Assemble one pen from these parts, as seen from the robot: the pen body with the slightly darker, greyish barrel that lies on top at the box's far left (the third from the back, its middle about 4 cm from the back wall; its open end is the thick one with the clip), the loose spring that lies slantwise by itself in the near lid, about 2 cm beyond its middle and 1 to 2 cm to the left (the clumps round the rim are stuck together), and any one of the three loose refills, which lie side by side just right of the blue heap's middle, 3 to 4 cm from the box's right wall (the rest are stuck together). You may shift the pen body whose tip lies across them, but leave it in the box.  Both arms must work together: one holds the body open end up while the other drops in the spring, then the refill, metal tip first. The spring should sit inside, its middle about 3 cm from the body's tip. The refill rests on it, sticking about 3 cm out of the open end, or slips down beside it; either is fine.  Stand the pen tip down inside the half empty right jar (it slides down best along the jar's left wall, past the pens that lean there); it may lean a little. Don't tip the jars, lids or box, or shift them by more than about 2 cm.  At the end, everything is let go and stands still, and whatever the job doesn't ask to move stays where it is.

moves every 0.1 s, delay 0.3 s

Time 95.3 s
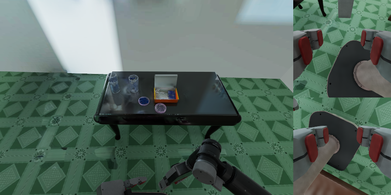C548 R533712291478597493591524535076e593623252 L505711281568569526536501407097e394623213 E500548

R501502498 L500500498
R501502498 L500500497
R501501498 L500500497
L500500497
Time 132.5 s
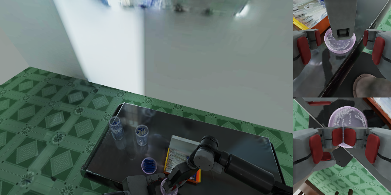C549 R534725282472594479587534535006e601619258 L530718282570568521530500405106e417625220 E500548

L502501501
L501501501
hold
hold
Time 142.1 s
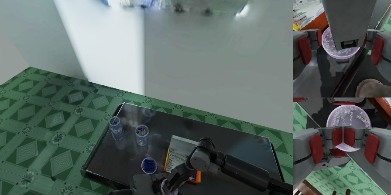C549 R533729282473594478586534538005e600618260 L536726285570568521529500404097e422624231 E500548

L500501501500500500495
L500501500500500500506
hold
hold
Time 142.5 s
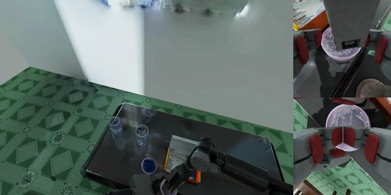C549 R532729281472593478586535538005e600618260 L535726285570568521529500404087e422624231 E500548

hold
hold
hold
hold
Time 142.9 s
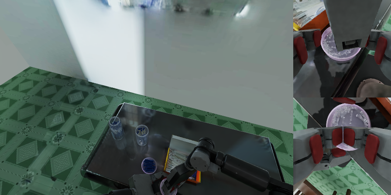C549 R532729281472593478586535538005e599618260 L535726285570568521529500404087e422624232 E500548

hold
R500501501
R500501502
R500500502
R500500502
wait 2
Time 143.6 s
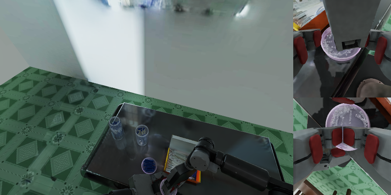C549 R532729282472593477586534537005e599618260 L535726285570568521529500404087e422624232 E500548

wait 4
R499500501
R499500502
R499501502
R499501502
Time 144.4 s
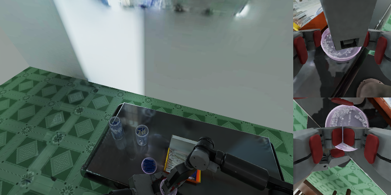C549 R533729282473593477586534537005e599617261 L535726285570568521529500404087e422624232 E500548

hold
hold
hold
hold
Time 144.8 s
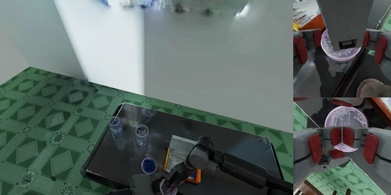C549 R533729283473593477586534537005e598617261 L535726285570568521529500404087e422624232 E500548

hold
hold
R500500501
R500500502
R500500502
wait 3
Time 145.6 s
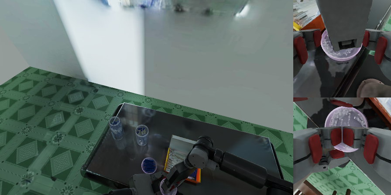C549 R532729283473593477586534537005e598617262 L535726286570568521529500404087e422624232 E500548

hold
hold
hold
R500500501
R500501502
R500501502
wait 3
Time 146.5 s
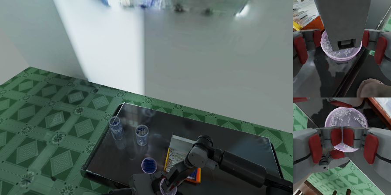C549 R532729284473593477586534537005e598616262 L535726286570568521529500404087e422624232 E500548

hold
hold
hold
R500500501
R500500502
R500501502
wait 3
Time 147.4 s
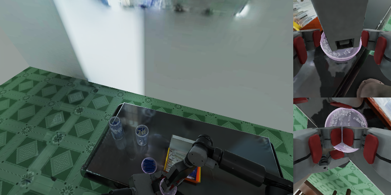C549 R532729284473593477586534537005e598616263 L535726286570568522529500404087e422624232 E500548

hold
hold
hold
R500500501
R500499501
R500499500
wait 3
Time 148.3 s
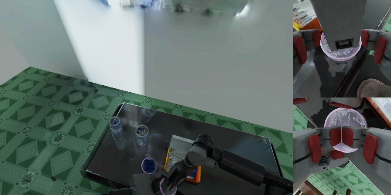C549 R532729285473593477586534537005e597616263 L535726286570568522529500404087e422624232 E500548

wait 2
R500501501502500495500
R500502501505500489500
R498501501504499493500
R498500500
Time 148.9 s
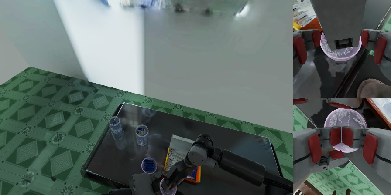C549 R533729285476595478587531537005e596616263 L535726286570568522529500404087e422624232 E500548

hold
hold
hold
hold
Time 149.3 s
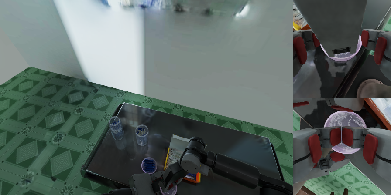C549 R532729285482597482589524539005e593616262 L535726286570568522529500404087e422624232 E500548

R499500500500504500500
R499500501500509500500
R500500500500510500500
R500501500500510500500e498509482
R500501500500506500500e495507487
R498500497
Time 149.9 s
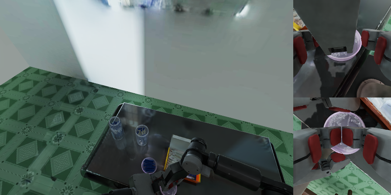C549 R532729286480597483592524532005e594617261 L535726286570568522529500404087e422624232 E500548

hold
hold
hold
hold
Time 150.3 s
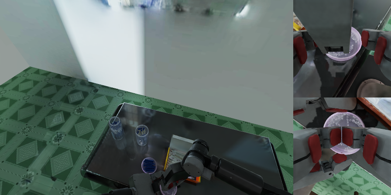C549 R533730286479597485594524525005e593619257 L535726286570568522529500404087e422624232 E500548

R499501500
hold
hold
hold
hold
hold
hold
hold
R501501500
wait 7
R501501500
R502502500
hold
hold
hold
hold
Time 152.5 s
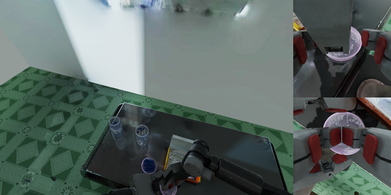C549 R532730286479597485594524525005e594619257 L535726286570568522529500404087e422624232 E500548

hold
hold
R500500501
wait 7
R500500501
R499500502
hold
hold
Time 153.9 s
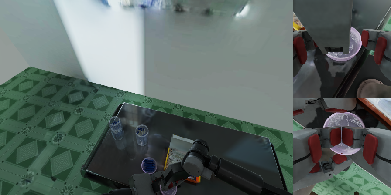C549 R532730286479597485594524524005e593619257 L535726286570568521529500404087e422624232 E500548

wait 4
R500500501
R500500502
hold
hold
hold
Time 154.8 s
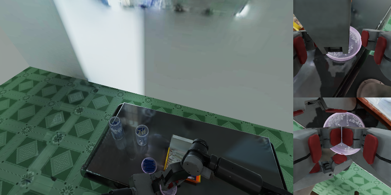C549 R532730286479597484594524524005e593619257 L535726286570568522529500404087e422624232 E500548

hold
hold
hold
R500499501
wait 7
R500499500
hold
hold
R500499500
hold
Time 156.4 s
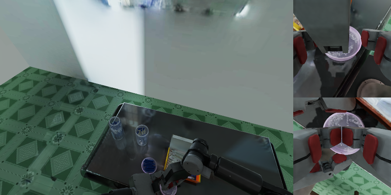C549 R533730286479597484594524524005e593619258 L535726286570568522529500404087e422624232 E500548

hold
hold
hold
hold
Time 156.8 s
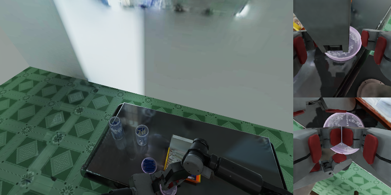C549 R533729286479597484594524525005e593619258 L535726286570568522529500404087e422624232 E500548

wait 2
R500499500
hold
R500499501
hold
Re496501497
Re496501497
hold
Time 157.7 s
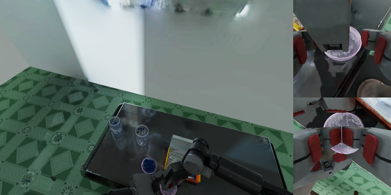C549 R533729286479597484594524525005e593619257 L535726286570568522529500404087e422624232 E500548

hold
hold
hold
R500499500
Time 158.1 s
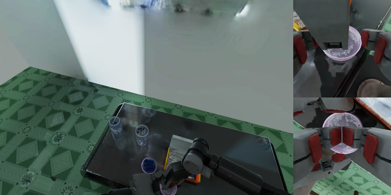C549 R533729287480597484594524524005e593619257 L535726286570568522529500404087e422624232 E500548

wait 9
R500501500
R500502500
R499503500
R500502500
hold
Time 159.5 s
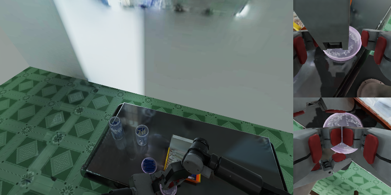C549 R533729287480597484594524524005e592619257 L535726286570568522529500404087e422624232 E500548

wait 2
R499499501
hold
R500499500
R500499500
R499499500
R499498500
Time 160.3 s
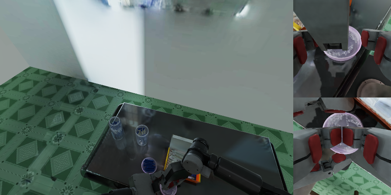C549 R533729287480597484594524524005e592619257 L535726286570568522529500404087e422624232 E500548

hold
hold
hold
hold
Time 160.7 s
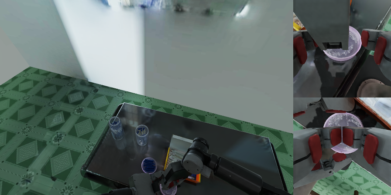C549 R533728287480597484594524524005e592619257 L535726286570568522529500404087e422624232 E500548

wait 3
R500499500
R500499500
R499499501
hold
hold
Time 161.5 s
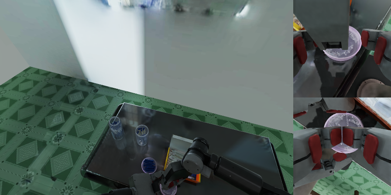C549 R533728287480597484594524524005e592619257 L535726286570568522529500404087e422624232 E500548

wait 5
R500499500
R499498501
hold
hold
hold
hold
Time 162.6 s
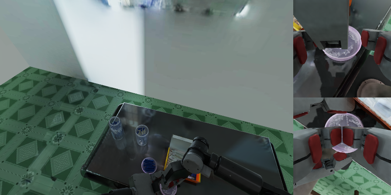C549 R533727287480597484594524524005e592619257 L535726286570568522529500404087e422624232 E500548

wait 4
R499501500
R500502500
R500502500
hold
hold
hold
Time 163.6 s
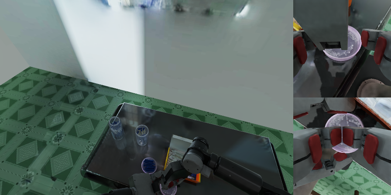C549 R532728287480597484594524524005e592619257 L535726286570568522529500404087e422624232 E500548

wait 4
R499499500
hold
R500499500
R500498500
hold
hold
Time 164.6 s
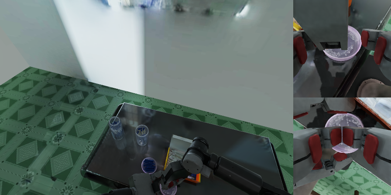C549 R532727287480597484594524524005e592619257 L535726286570568522529500404087e422624232 E500548

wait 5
R500499501
R499499501
R499499501
hold
hold
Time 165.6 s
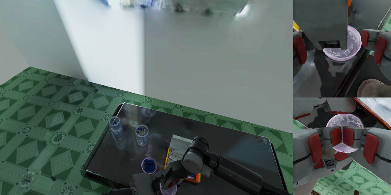C549 R532727287480597484594524524005e592619257 L535726286570568522529500404087e422624232 E500548

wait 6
R499501501
hold
R500501501
hold
hold
hold
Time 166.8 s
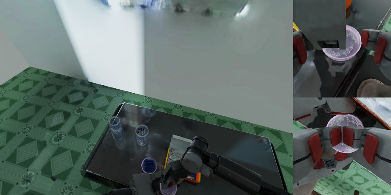C549 R532727287480597484594524524005e592619258 L535726286570568522529500404087e422624232 E500548

hold
hold
hold
R499500500
R499499500
R499498501
R499498501
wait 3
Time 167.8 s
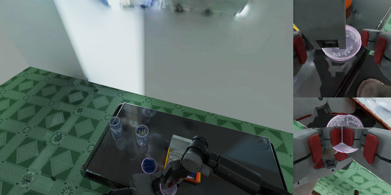C549 R532726287480597484594524524005e592618258 L535726286570568522529500404087e422624232 E500548

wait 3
R500500501
R499500502
hold
R499499501
hold
hold
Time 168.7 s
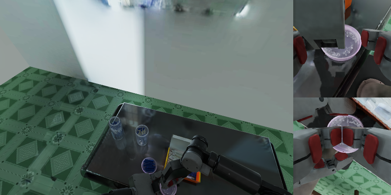C549 R532726288480597484594524524005e591618258 L535726286570568522529500404087e422624232 E500548

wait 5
R500500501
R499499502
R499499502
hold
hold
hold
hold
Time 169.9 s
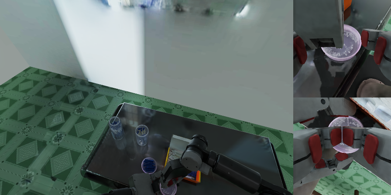C549 R532726288480597484594524524005e591618259 L535726286570568522529500404087e422624232 E500548

hold
hold
hold
R499500501
R499499501
R499499502
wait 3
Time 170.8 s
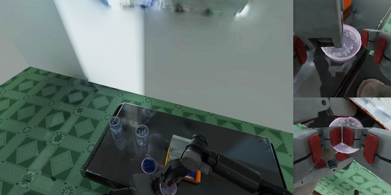C549 R531725288480597484594524524005e591618259 L535726286570568522529500404087e422624232 E500548

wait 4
R499500501
R499499501
R499499501
hold
hold
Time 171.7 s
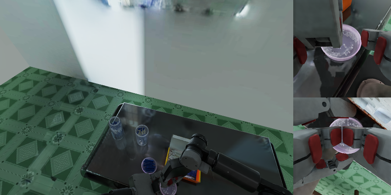C549 R531725289480597484594524524005e591618259 L535726286570568522529500404087e422624232 E500548

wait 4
R499500501
hold
R499500502
R499500501
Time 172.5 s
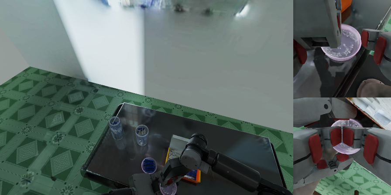C549 R531725289480597484594524524005e590617259 L535726286570568522529500404087e422624232 E500548

hold
hold
hold
hold
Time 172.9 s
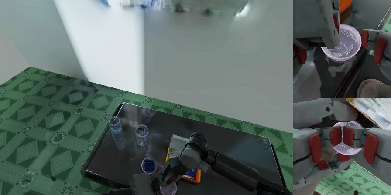C549 R530725290479597485594524525005e590617260 L535726286570568521529500404087e422624232 E500548

hold
hold
R500500501
R499500501
hold
R499499501
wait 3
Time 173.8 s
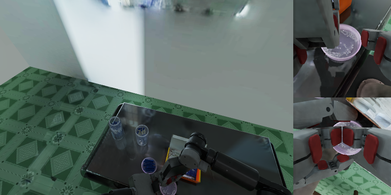C549 R530724290480597484594524525005e590617260 L535726286570568522529500404087e422624232 E500548

hold
hold
hold
R499500501
R499500502
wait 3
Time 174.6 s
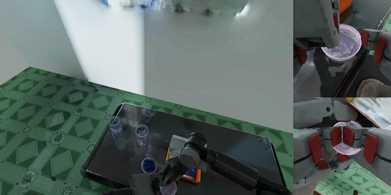C549 R530724290480597484594524526005e590617260 L535726286570568522529500404087e422624232 E500548

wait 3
R499501500502501501500
R500502499504502502500
R501502498503502501500
hold
hold
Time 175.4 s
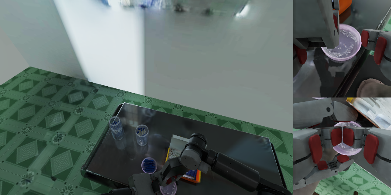C549 R530725290478597487594524525005e591618259 L535726286570568522529500404087e422624232 E500548

hold
hold
hold
R500500500502500501500
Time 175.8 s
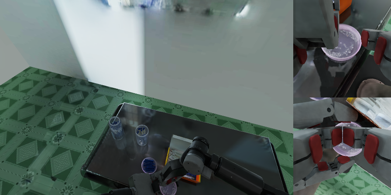C549 R530725290478597489594524525005e593620255 L535726286570568522529500404087e422624232 E500548

R500500500504501501500
R500501499503501501500
R500501498e498503494
Re496501497
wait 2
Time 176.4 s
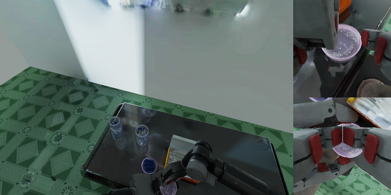C549 R530724291477597493594524525005e594621253 L535726286570568521529500404087e422624232 E500548

hold
L500500500500500500506
L500500500500500500506
hold
hold
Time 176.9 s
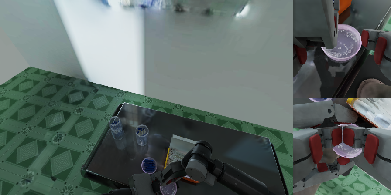C549 R530724291477597493594524525005e593621252 L535726286570568521529500404088e422624232 E500548

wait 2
L500500501500500500506
L500500500500500500506
L500500500501500500505
hold
